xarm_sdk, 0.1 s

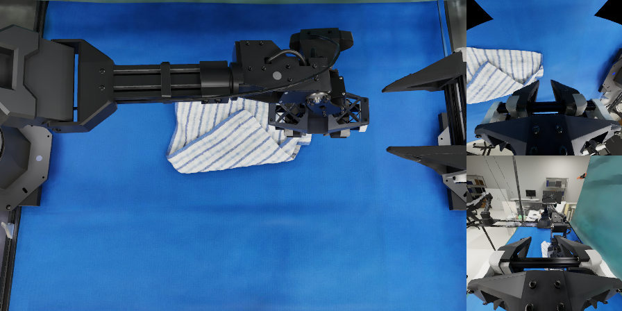R -4 -181 280, -2 100 -4, 100 2 4, 66. L 43 -129 69, -2 -17 -98, -5 -98 17, 29. Camera -134 7 675, 21 1 -98, 1 -100 -1
right.set_servo_cartesian([-3.7, -181.2, 280.4, 139.3, -86.8, 131.7])
right.set_gripper_position(850)
left.set_servo_cartesian([43.1, -128.9, 69.2, 170.0, 0.4, -3.0])
left.set_gripper_position(366)

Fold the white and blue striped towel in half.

right.set_servo_cartesian([-3.7, -181.2, 280.5, 138.9, -86.9, 132.1])
left.set_servo_cartesian([50.7, -128.0, 81.6, 169.1, 0.0, -1.9])
left.set_gripper_position(359)
